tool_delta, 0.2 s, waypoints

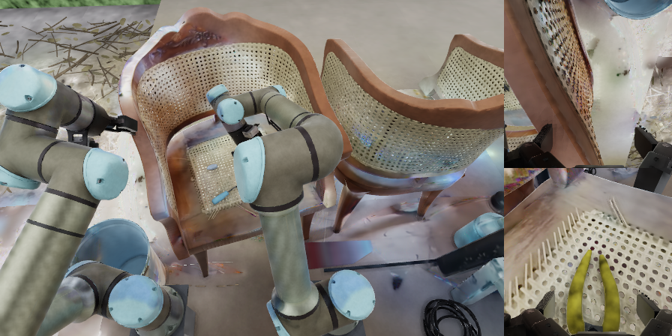R 8 909 644, 44 82 -36, -64 0 -77, 87. L -367 568 508, 0 88 48, -100 1 -2, 88. Camera 992, -1 83 56, 100 2 0

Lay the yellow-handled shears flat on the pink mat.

R500499502501500499460
